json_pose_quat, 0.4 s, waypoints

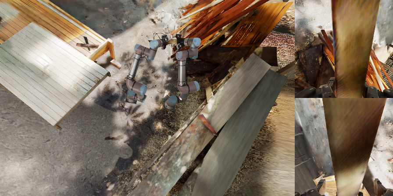R 424 -101 475, 41 67 -62, -70 -21 -69, 88. L 415 -30 460, 69 -43 -58, 70 21 69, 49. Camera -804 84 1822, 37 -1 -93, 16 -98 8
{"right": {"position": [0.424, -0.101, 0.475], "rotation": [0.436, -0.777, 0.453, -0.008], "gripper": 0.088}, "left": {"position": [0.415, -0.030, 0.460], "rotation": [0.450, 0.622, 0.633, 0.099], "gripper": 0.049}}

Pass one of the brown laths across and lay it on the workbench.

{"right": {"gripper": 0.087}, "left": {"position": [0.411, -0.031, 0.465], "gripper": 0.010}}
